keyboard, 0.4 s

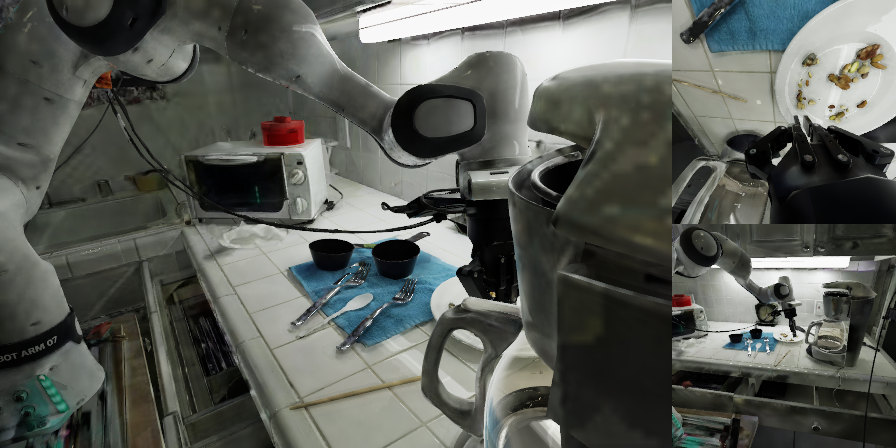R 199 331 445, 0 96 -27, 87 13 47, 14. Camera 374, -3 36 93, 100 7 0

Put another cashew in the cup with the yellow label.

> d3 f13
